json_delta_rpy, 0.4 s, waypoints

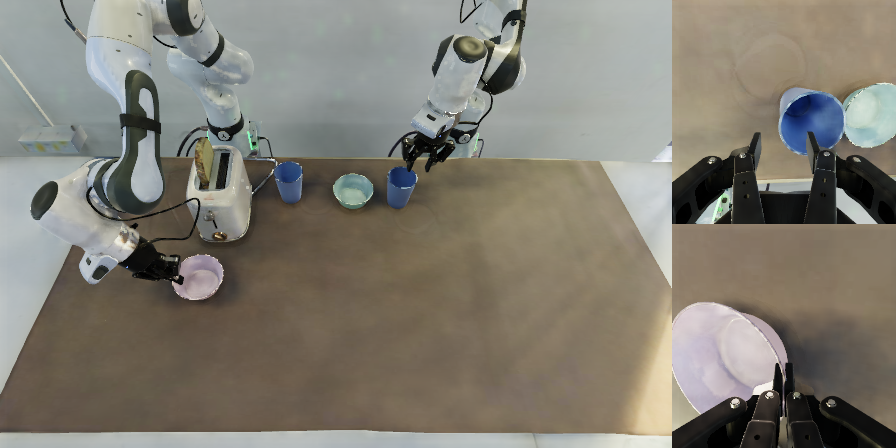R 629 -409 63, -3 37 -93, 4 -93 -37, 3. L 328 194 143, 0 -12 -99, 6 -99 12, 48. Camera 1047 -36 891, -58 1 -82, 0 100 1

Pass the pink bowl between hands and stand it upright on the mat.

{"right": {"position": {"x": 6.2, "y": -8.7, "z": -22.5}, "rotation": {"roll": 0.0, "pitch": -0.5, "yaw": 1.6}, "grip": 0.00}, "left": {"position": {"x": 3.5, "y": 1.6, "z": 3.5}, "rotation": {"roll": 0.1, "pitch": -0.9, "yaw": 1.0}}}
